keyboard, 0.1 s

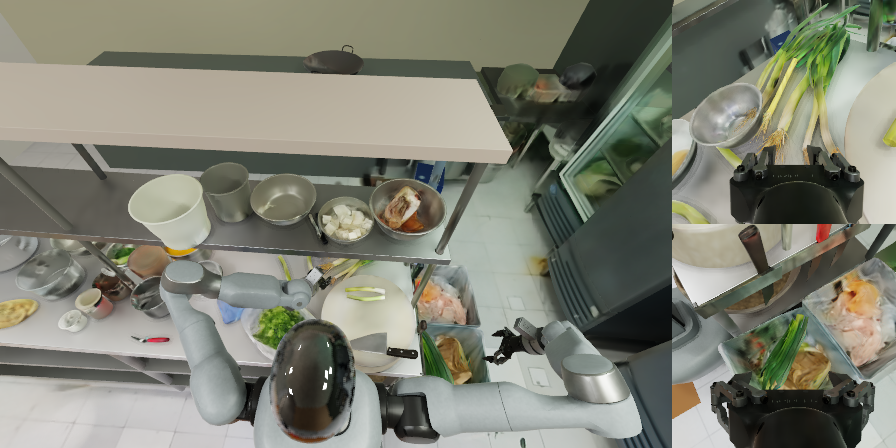R 564 1152 354, -31 93 22, 59 1 81, 100. L -37 1135 654, 31 68 66, 73 27 -62, 42. Camera 1249, 0 77 63, 100 0 0

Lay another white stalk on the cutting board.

L> a7 f6 w4 k1 q4 l1 z5
